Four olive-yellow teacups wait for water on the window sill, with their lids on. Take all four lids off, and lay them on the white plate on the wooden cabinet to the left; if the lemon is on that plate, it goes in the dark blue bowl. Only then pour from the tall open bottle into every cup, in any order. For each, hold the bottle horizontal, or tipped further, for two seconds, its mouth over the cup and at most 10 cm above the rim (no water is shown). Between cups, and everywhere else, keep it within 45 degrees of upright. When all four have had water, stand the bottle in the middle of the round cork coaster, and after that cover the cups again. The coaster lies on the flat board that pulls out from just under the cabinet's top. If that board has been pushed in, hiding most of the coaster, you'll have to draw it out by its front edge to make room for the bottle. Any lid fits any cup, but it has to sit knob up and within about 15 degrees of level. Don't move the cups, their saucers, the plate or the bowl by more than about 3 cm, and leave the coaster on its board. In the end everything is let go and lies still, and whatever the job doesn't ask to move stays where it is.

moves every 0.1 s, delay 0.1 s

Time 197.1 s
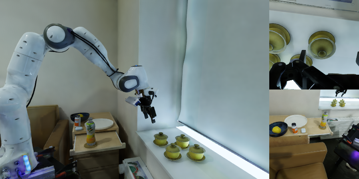C508 R528589485523597511462499592085e417471440

R502500499
hold
hold
hold
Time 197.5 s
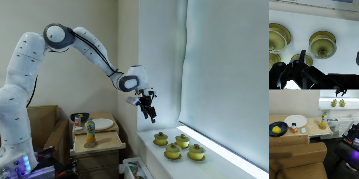C508 R528589484523597510461500592085e417471440

hold
hold
hold
hold
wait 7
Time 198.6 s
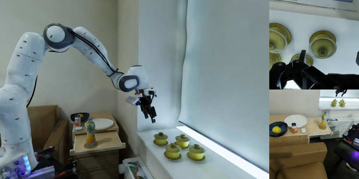C508 R528589484523597510462500592085e417471440

done
